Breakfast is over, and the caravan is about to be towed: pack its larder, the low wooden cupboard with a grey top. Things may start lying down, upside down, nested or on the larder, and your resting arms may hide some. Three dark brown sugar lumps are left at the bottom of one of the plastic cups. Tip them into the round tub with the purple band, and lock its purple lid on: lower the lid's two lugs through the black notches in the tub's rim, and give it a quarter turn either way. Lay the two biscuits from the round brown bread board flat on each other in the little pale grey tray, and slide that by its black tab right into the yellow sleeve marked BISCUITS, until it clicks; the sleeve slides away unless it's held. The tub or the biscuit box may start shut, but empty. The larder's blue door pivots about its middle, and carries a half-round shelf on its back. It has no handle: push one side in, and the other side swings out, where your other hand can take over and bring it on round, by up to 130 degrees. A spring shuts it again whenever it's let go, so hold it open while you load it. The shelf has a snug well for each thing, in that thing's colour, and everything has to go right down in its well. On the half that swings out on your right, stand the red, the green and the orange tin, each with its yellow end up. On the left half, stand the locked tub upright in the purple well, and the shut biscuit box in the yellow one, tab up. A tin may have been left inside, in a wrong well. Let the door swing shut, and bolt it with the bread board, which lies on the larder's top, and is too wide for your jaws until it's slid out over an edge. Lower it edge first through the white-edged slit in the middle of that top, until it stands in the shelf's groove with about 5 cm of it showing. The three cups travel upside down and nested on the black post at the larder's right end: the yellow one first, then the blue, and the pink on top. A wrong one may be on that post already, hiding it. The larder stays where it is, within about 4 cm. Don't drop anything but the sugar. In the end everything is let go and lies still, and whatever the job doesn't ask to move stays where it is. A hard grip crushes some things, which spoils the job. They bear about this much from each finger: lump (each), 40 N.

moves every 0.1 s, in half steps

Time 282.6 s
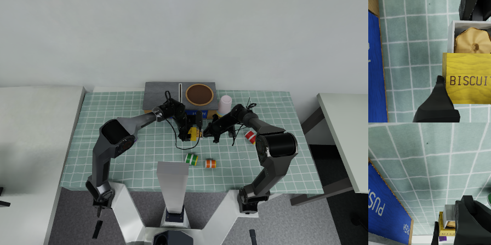C558 R530717361449586503494500400010 L510719360527596501497502400060

R502494499
R502496499
L496502502
L496502502
L496502502
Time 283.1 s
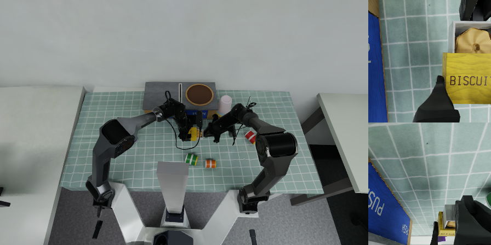C558 R531717361450586502495500400010 L511719360528596501497502400060

L496502500
L496502500
L496502500
R486498502 L496502500
R476496504
R473498503
R473500503
R476500504 L497504499
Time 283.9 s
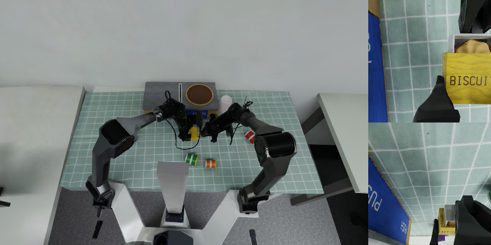C558 R527716361450587502496501400010 L511719360528596501497502400060

R476500504500502500491 L497504499
R480500504 L500504500
R480500504 L500504500
R480500504
R480500504
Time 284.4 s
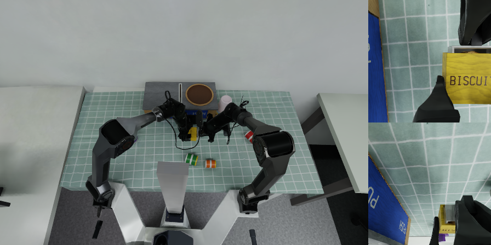C558 R524716361451587502496501400010 L510719360528596501497502400060

R485502504
R486500504
R491500504
R491500504
R491500504
R491500504
R493500503
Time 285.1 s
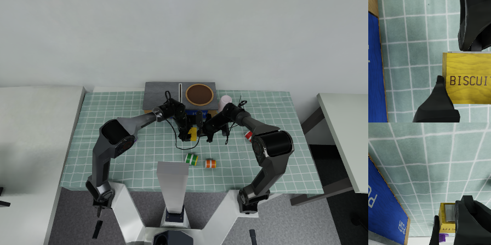C558 R523716361451587502496500400010 L510719360527596501497502400060

R495498504
hold
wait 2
R499498503501502502515
R499500503501502502515
R501500502501502502511
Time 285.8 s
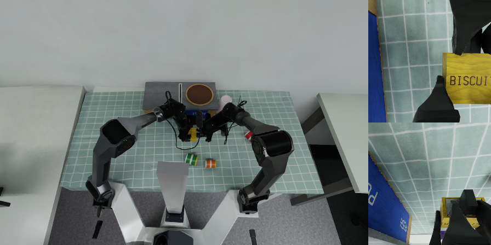C558 R522716362449586503495500400024 L510720360527596500497501400060

R506504499 L500494500
R506504499 L500494500
R506504499 L500494500
R521484498503498497500 L500494500
R534462498 L500494500
R546452496509492496500 L500494500
